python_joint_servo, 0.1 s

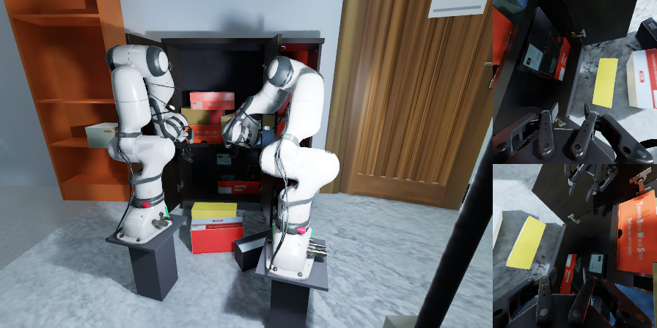R joints -7 23 47 -132 10 192 -106, 539 131 524, 43 56 -71, 64 37 68, 57. L joints 12 -6 -5 -153 -69 164 139, 484 368 481, 47 -21 -86, -84 -41 -36, 57. Camera -730 -333 921, 91 26 -33, 27 -96 1
right.servo_j([-0.124, 0.407, 0.812, -2.303, 0.181, 3.347, -1.858])
right.gripper.move(0.057)
left.servo_j([0.212, -0.108, -0.092, -2.668, -1.201, 2.857, 2.427])
left.gripper.move(0.057)

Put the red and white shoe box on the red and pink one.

right.servo_j([-0.043, 0.475, 0.725, -2.249, 0.197, 3.305, -1.850])
right.gripper.move(0.056)
left.servo_j([0.203, -0.054, -0.092, -2.671, -1.231, 2.825, 2.447])
